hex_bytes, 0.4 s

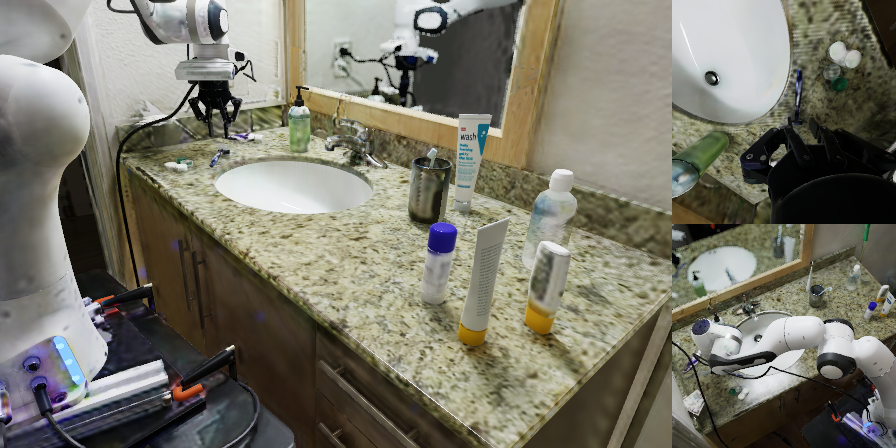R -304 310 1197, 1 100 0, -100 1 2, 35. Camera 377, 1 43 90, 100 -2 0

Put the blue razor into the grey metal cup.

7FF7F199380480583B972
